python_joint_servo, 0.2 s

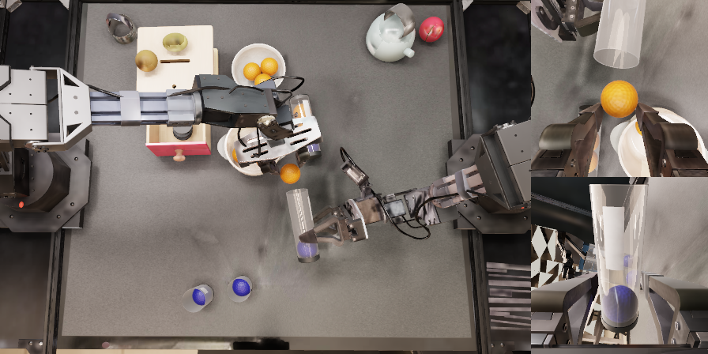R joints 16 24 62 1 -80 71, -108 -65 94, -24 97 -10, 32 -2 -95, 41. L joints 7 23 -4 -12 61 -93, 20 -36 101, -17 -22 -96, -29 94 -16, 36. Camera -155 9 943, 18 0 -98, 0 -100 0
right.servo_j([0.272, 0.415, 1.077, 0.019, -1.399, 1.239])
right.gripper.move(0.041)
left.servo_j([0.121, 0.405, -0.076, -0.209, 1.064, -1.615])
left.gripper.move(0.036)

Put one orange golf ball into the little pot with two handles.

right.servo_j([0.272, 0.421, 1.078, 0.025, -1.418, 0.792])
right.gripper.move(0.000)
left.servo_j([0.128, 0.409, -0.121, -0.121, 1.162, -1.821])
left.gripper.move(0.000)
